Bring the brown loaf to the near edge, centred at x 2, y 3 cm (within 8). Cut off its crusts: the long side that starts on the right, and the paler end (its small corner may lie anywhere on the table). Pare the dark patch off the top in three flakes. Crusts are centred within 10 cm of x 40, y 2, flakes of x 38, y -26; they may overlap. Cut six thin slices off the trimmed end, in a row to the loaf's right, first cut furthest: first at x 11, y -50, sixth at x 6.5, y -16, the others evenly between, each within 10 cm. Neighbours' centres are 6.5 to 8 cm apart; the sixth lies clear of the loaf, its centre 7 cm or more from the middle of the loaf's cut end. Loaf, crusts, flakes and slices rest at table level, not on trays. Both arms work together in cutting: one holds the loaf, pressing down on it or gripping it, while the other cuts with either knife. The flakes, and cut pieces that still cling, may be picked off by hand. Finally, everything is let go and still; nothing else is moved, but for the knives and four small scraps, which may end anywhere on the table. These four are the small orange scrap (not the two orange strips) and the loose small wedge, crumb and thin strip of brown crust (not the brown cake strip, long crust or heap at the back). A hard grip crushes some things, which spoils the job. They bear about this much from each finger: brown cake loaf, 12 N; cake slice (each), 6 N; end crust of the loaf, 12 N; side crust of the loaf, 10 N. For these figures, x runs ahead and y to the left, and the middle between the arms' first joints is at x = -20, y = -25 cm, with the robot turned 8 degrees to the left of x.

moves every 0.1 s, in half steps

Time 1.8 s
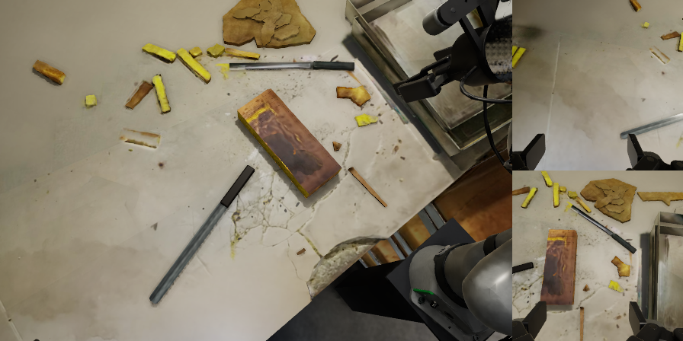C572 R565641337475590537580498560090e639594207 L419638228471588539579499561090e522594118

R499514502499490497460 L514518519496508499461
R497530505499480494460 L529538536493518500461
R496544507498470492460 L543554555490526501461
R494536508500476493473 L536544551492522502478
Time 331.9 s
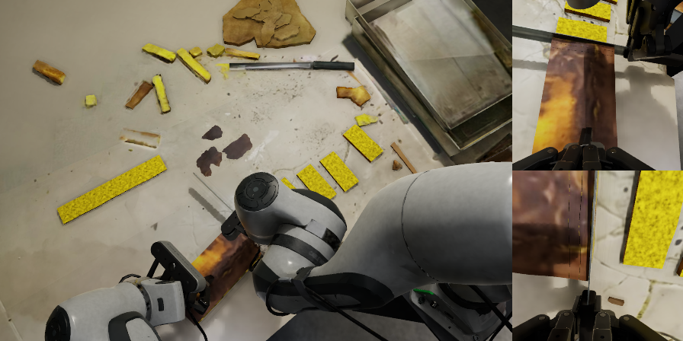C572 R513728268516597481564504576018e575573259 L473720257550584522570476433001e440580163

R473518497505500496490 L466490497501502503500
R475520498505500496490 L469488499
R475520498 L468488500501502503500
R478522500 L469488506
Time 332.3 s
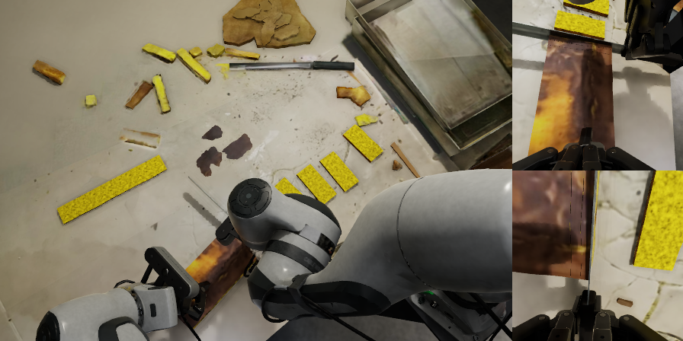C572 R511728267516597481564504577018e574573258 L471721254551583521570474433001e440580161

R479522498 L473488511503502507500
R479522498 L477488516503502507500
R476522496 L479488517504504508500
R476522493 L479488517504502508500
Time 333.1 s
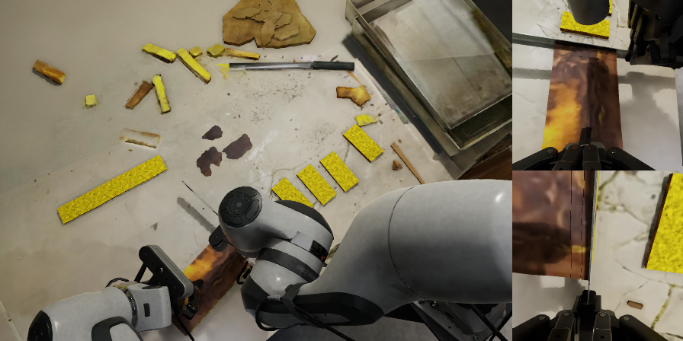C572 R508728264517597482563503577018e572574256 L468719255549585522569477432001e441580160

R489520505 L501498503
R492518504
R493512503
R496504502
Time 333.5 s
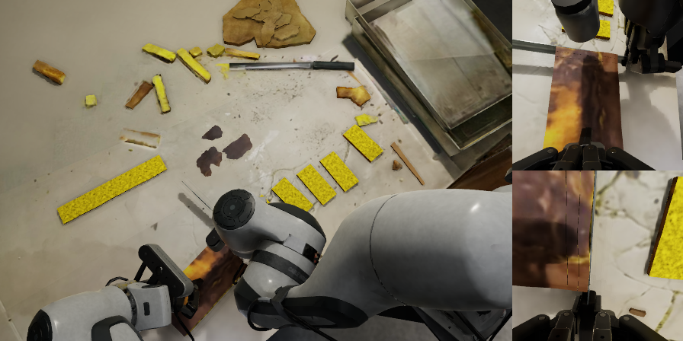C572 R507731265518597483564501577018e568576255 L468719255549585522570477432001e441580160

hold
R502494501
R502492501
R502494501
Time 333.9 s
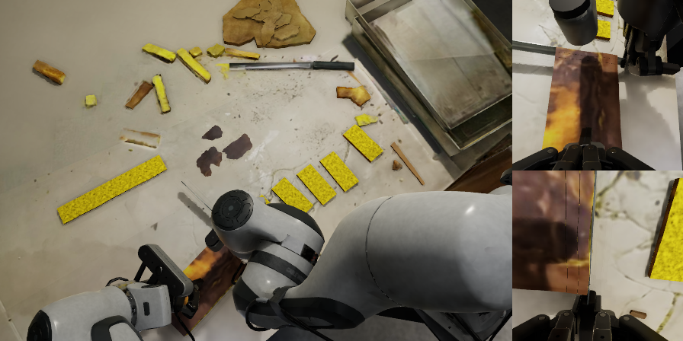C572 R507732265519597483564501577018e568576255 L468719255549584522570477433001e441580160

R502494501
R502494501
R502494501
R502494501
R503494499
R503494499
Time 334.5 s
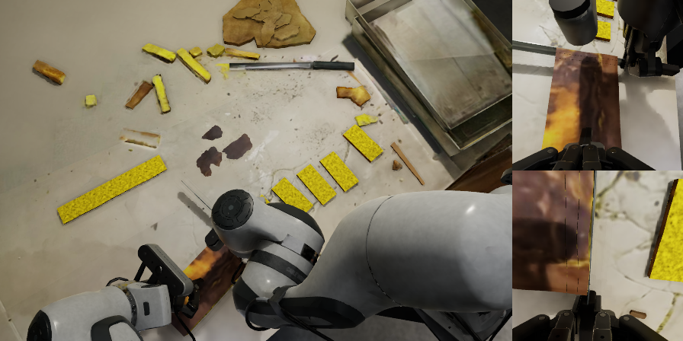C572 R507731265518597483564501577018e568576255 L468719255549584522570476433001e441580160

R503494499
R506496499
R506496499
R507498497
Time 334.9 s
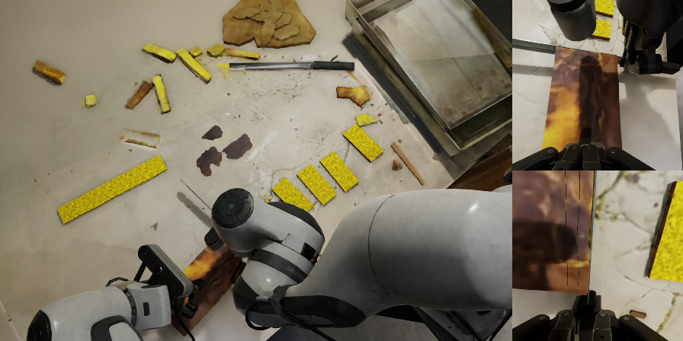C572 R506731265518597483565501576018e568576255 L468719255549584522570477432001e441579160

R507498497
R506500499
R506500499
R504502501
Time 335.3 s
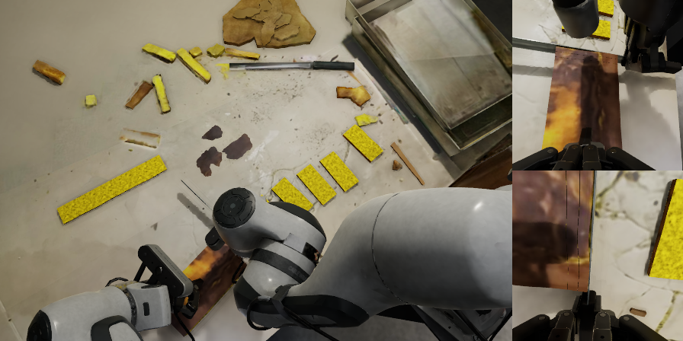C572 R507730265518597483565502576018e569576255 L468719255549584522570477432001e441579160

R504504501
R503504502
R502504501
hold
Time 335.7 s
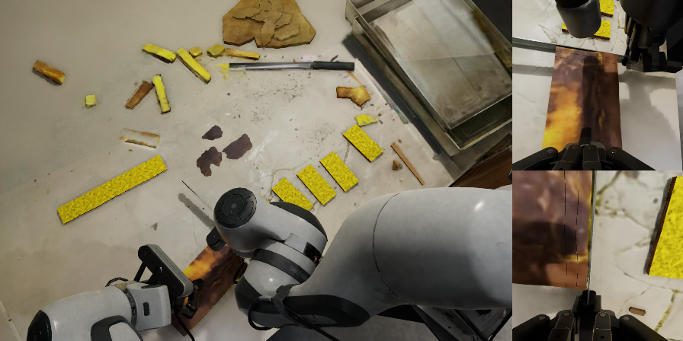C572 R507730265518597482564502577018e569575255 L468719255549584522570477432001e441579160

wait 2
R512500511503500502490 L506508502
R525498519507502504490 L509516501500502500500
R522478522507502507490 L508516503
R515458520509500508490 L505514503
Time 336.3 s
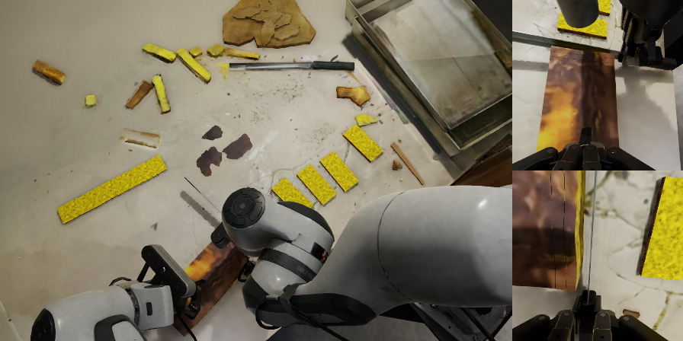C572 R509731266516597484565502576018e570575256 L469720255550584521569476432001e441580161

R503438517511500509490 L498514506
R497428512511502509490 L496518507
R488436499507504507490 L494520506
R484450492504504505490 L494520506
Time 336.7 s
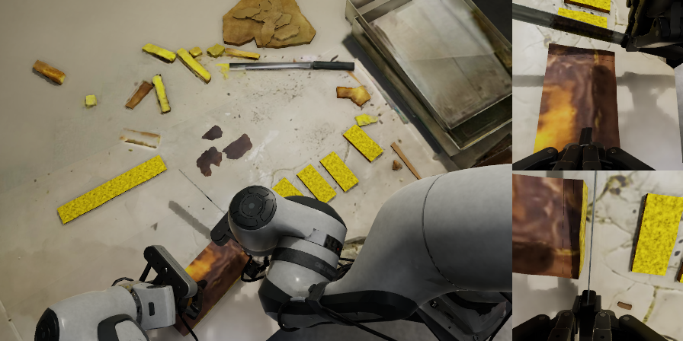C572 R508723268511599489564502577018e579571259 L470722255550584520569476432001e440580163

R483466489 L496518507
R488480492 L494514508
R492494497503502495490 L496508509
R493504500504502493490 L496504509
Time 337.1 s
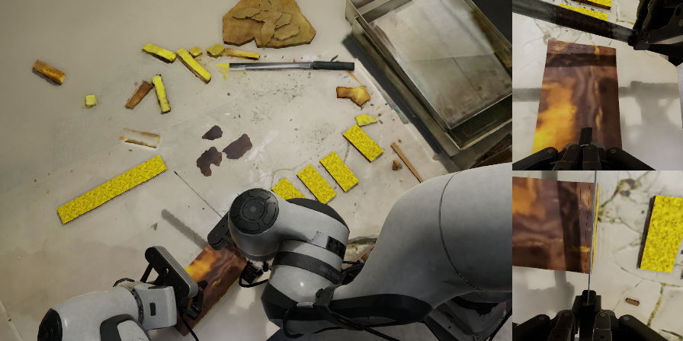C572 R506720266508599488564504577018e582570259 L470724254549585520569476432001e439581164

R493508503504504493490 L496504509
R491512503504504493490 L496504509
R489518502504504493490 L496504509
R487524501504504493490 L496502509
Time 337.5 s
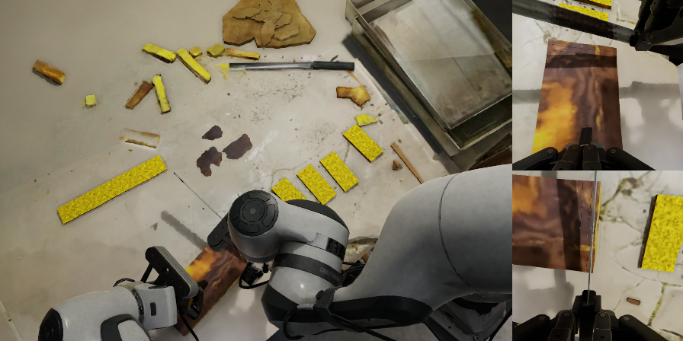C572 R506720265508599488563504577018e582570259 L470724254549585520569476432001e439581165

R487522501504504493490 L496500509
R486520503503504495490 L496500509
R483516503503504495490 L496500507
R482514505504506498490 L497500505
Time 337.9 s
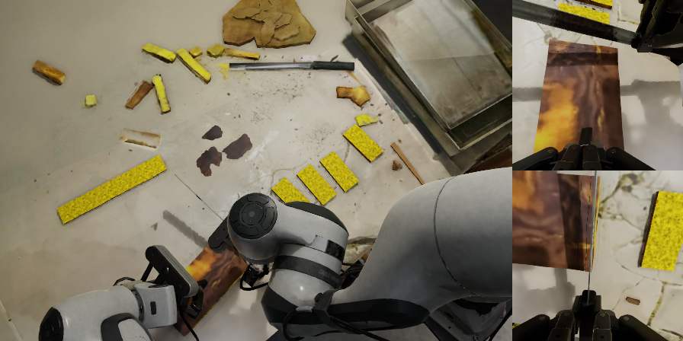C572 R506721265510599488563503578018e581570259 L470724255549585520569476432001e439581165

R481514504504506498490 L497500505
R482514505504506498490 L497498505
R482512505502504497490 L497498505
R485510504 L497498505
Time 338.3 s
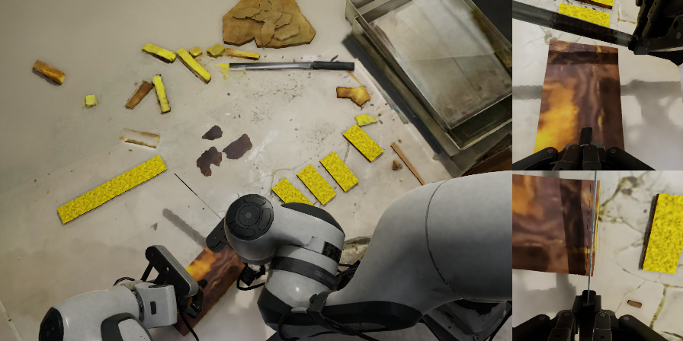C572 R505722265510599489564502577018e579571258 L470724255549585520569477432001e439581165

R491506503 L497498505
L498498503
hold
R505494496
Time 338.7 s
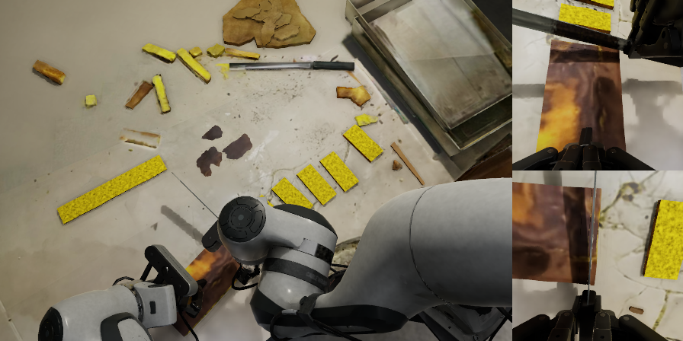C572 R503724266510599490564501576018e576572257 L469724255549585521569477432001e439581165

R505494496
R505494496
R505494496
R504492498
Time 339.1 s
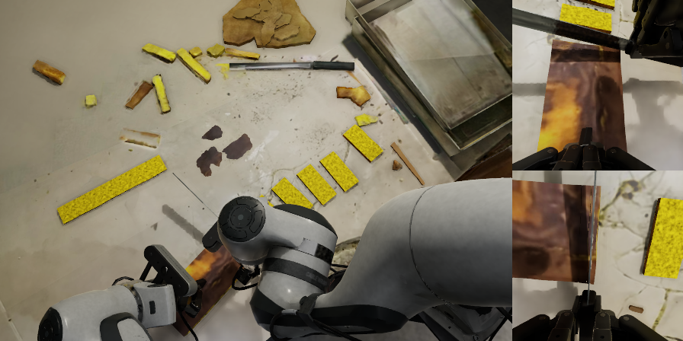C572 R504724266511599490565501576017e576572257 L469724255549585521569477432001e438581165

R504492498
R501492498
R501492498
R501494498
R503494499
R503496499
R504500501
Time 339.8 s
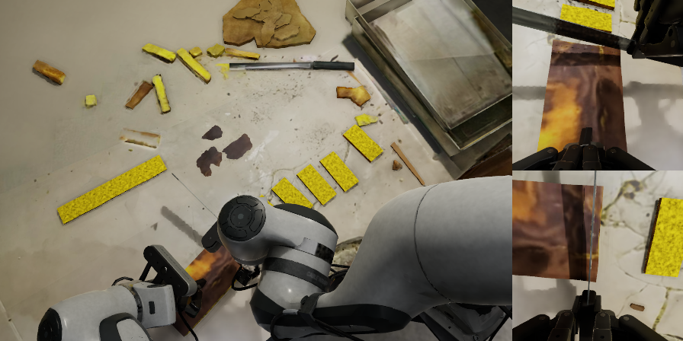C572 R503723265510599489565501576017e577572257 L469724255549585521570477432001e438581165

R505502503
R505502503
R505502503
R505502503
R505502503
hold
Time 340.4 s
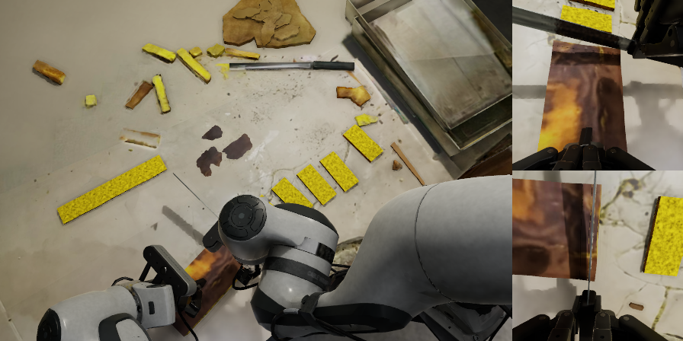C572 R504723265511599489565501576017e577572257 L469724255549584522570477432001e438581165

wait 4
R493506500502498501490
R490514501503498502490
R490518501
R490524501
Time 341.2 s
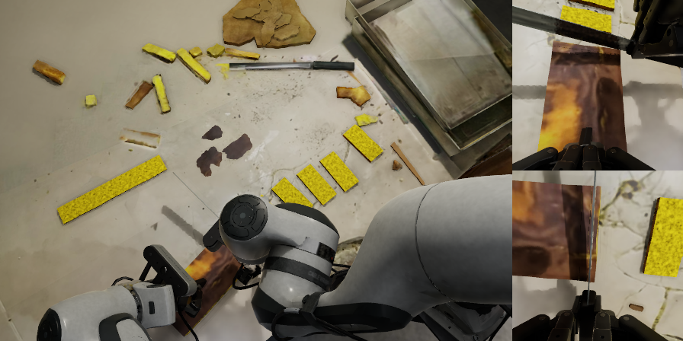C572 R504723266510599490565501576017e577572257 L469724256549584522569477432001e438581165

R493530500
R493534500
R493536500
R490536501
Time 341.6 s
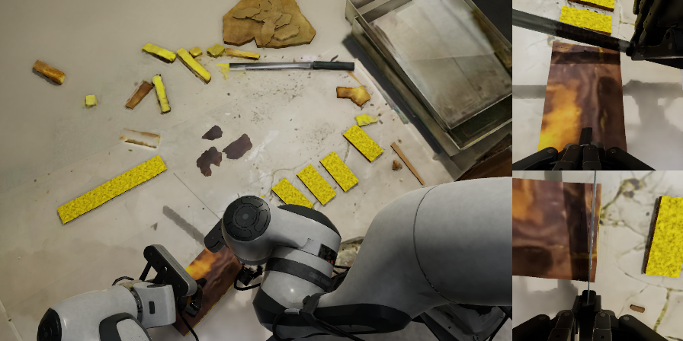C572 R504724265509599489565502576017e577572257 L469724256549584522569477432001e438581165

R488536499
R488536499
R487538498
R487540498
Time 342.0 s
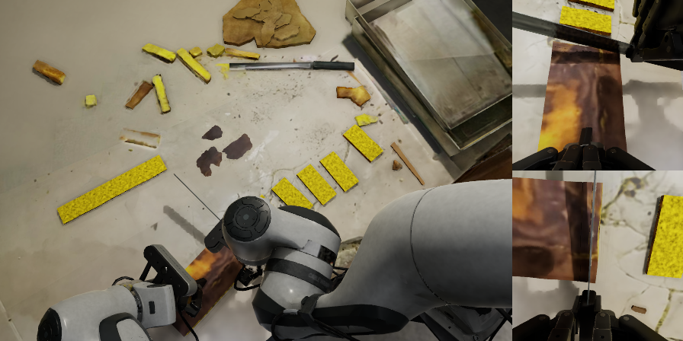C572 R504724265509599489565502576017e577572257 L469724256549584522569477432001e438581165

R488542497
R488544497
R488546497
R486546496
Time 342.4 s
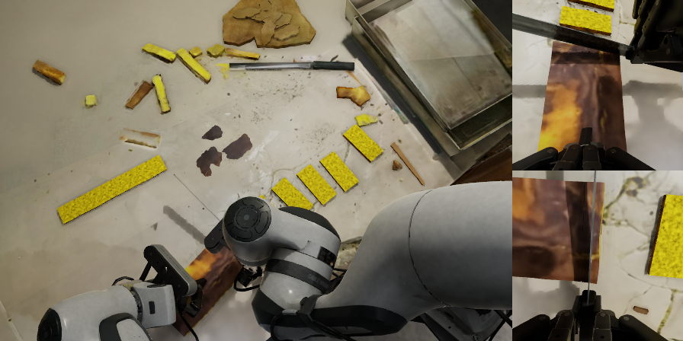C572 R504725264509599489565503576017e576572256 L469724256549584522569477432001e438581165

R486546496504496498490
R486546496504496498490
R484546494504496498490
R486546496504496498490
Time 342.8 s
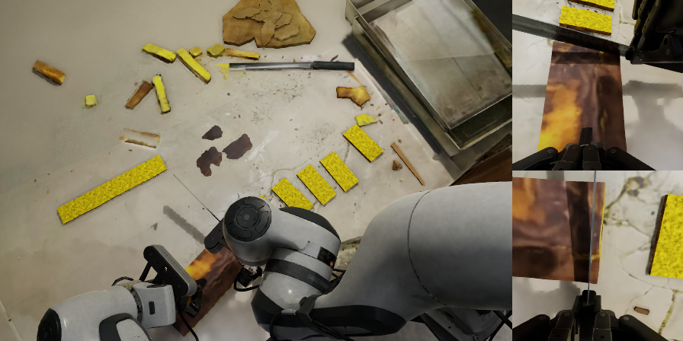C572 R503725264508599488565504576017e576572256 L469724255549584522569477432001e438581165

R486548496504496498490
R486548496505496496490
R486548496505496496490
R486546496504496498490
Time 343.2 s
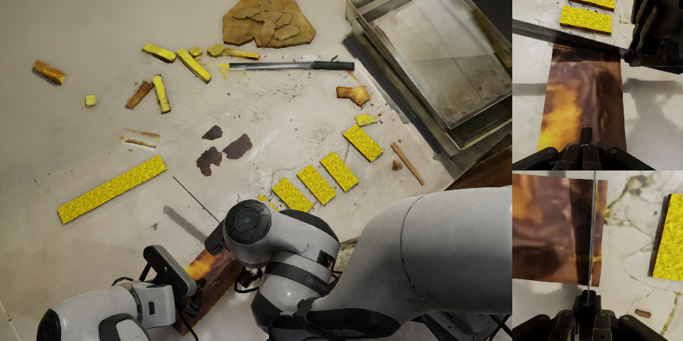C572 R503727264508599489565503576017e574573256 L469724255549584522570477432001e438581164

R485540497
R500500500500500500490
R500500500
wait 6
R503504499496498492490 L500502500
R504510501493498486490 L499504502
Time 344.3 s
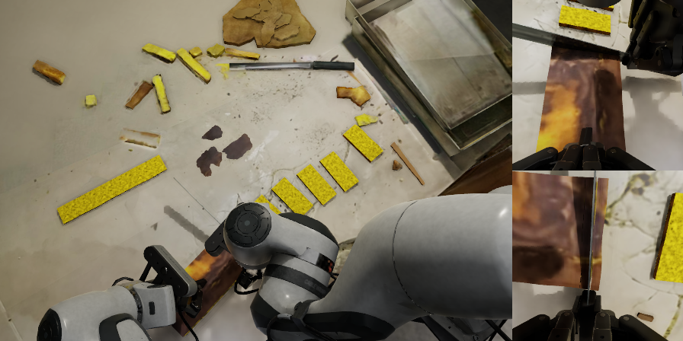C572 R503728264509599489565503576017e573574255 L469724255549584521569477432001e438581164

R508520498490498483490 L499504502
R509530497490498483490 L499504502
R509534497494498487490 L499504502
R511540495496496488490 L499504502
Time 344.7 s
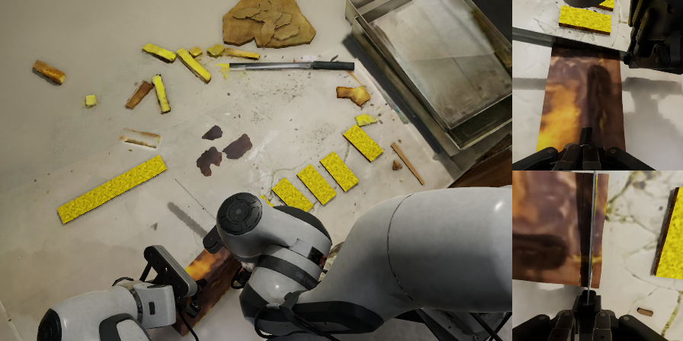C572 R504728263512598484565504576017e572574255 L469724255549584521569477432001e438581164

R511544495496496488490 L499504502
R512544493494496487490 L499504502
R509540494496496488490 L499504502
R508536496498496489490
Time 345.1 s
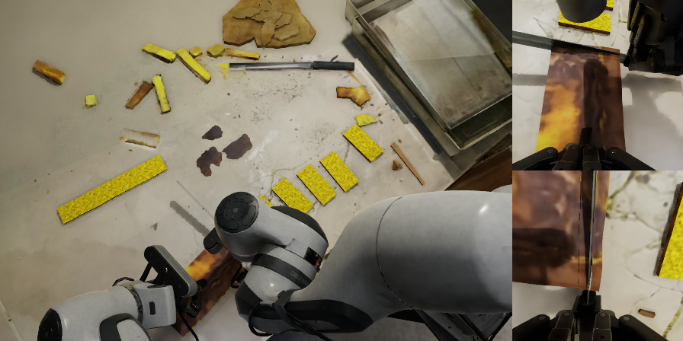C572 R504730263514597482565504576017e570575255 L469724255549584521569477432001e438581165

R508532498487496501490
R508530498478496512490
R511528502471496522490
R511526505469498528490
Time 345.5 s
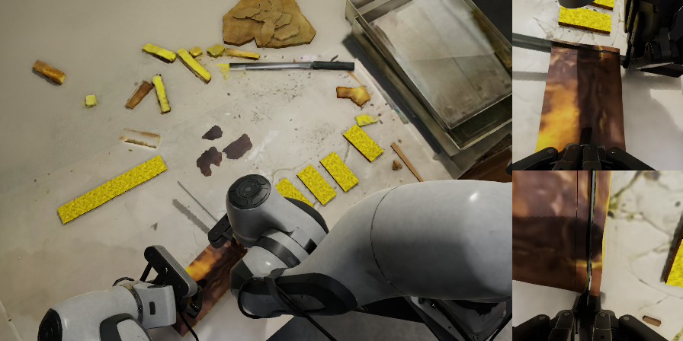C572 R505731263507595470563519575017e569576257 L469724255549584521569477432001e438581165

R512522503471498529490
R511518502470498530490
R509514501479498520490
R509512501489500509490
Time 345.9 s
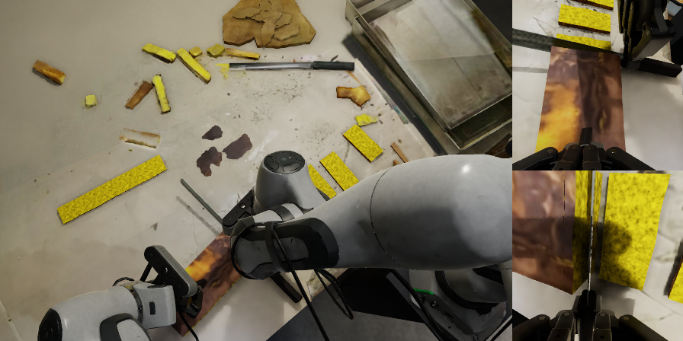C572 R505732263493590458559538572017e569576261 L469724255549584521569477432001e438581165

R508512498
R507512493
R510512492
R511512495
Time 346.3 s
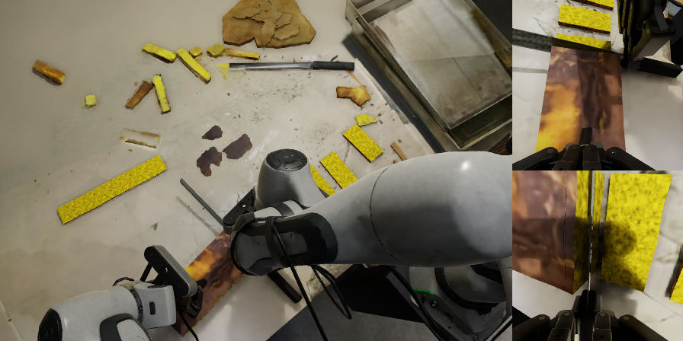C572 R505732263492590456558540571017e569576262 L469724255549584521569477432001e438581165

R510512499
R510512499
R506510502
R505510503
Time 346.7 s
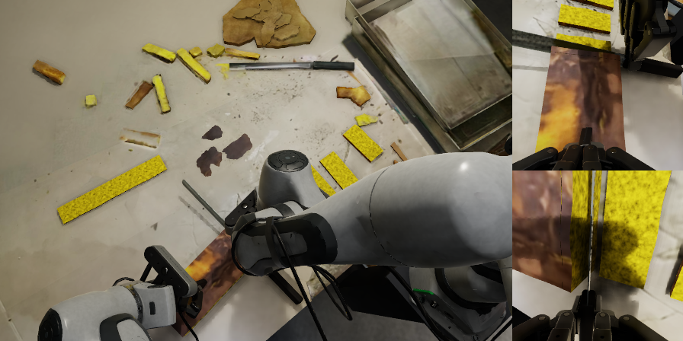C572 R506733263492589456559540570017e568576262 L469724255549584521569477432001e438581165

R503508502
R502508504
R502506504
R501506503
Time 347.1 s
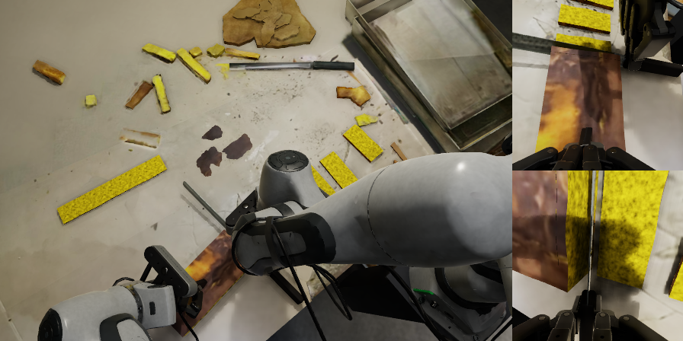C572 R506733263493589456559540570017e568576262 L469724255549584521569477432001e438581165

R498504503
R498502503
R496500502
R496500502
R495500504
R495500504
R495500504
R495500504
R495500504
R496500502
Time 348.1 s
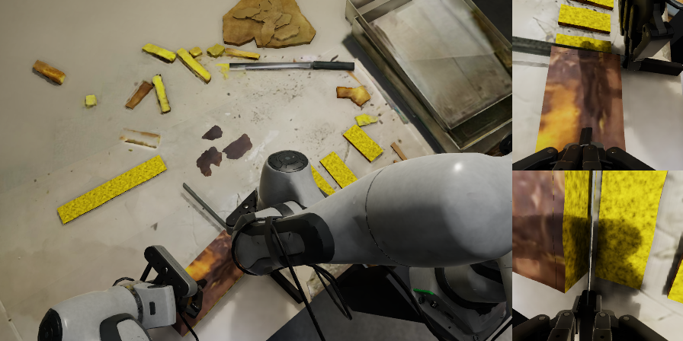C572 R506734263493589456559540571017e568576262 L469724255549584521569477432001e438581165

hold
hold
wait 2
R500496500511500491490 L497484501
R500494500522500481490 L496466499
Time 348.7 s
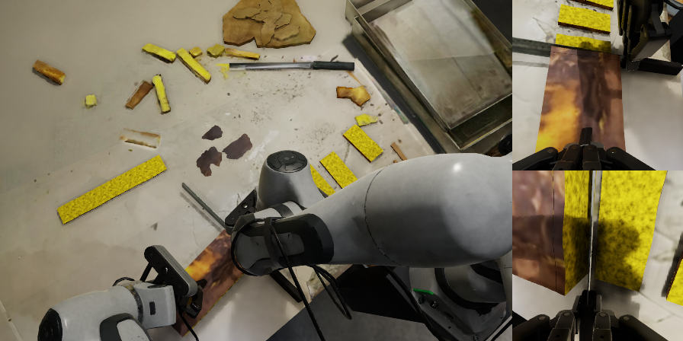C572 R506734263493590457559539571017e567576262 L469724255549584521569477432001e438581165

R501490498533500472490 L487466491
R500486493537500470490 L472472481
R501484488540502469490 L462486470
R503482492539502471490 L460492466
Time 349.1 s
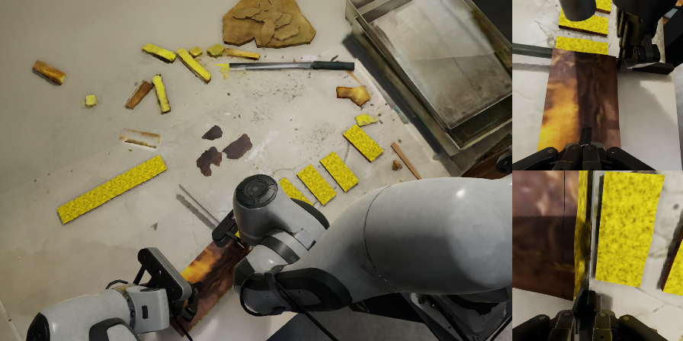C572 R505734264509597476562514577017e567576258 L467720253550584521569476432001e440580159

R491482484527504477490 L462494467
R481484475516502487490 L461494469499500502500
R472486467507502490490 L461494469
R467486463504500493490 L461494469
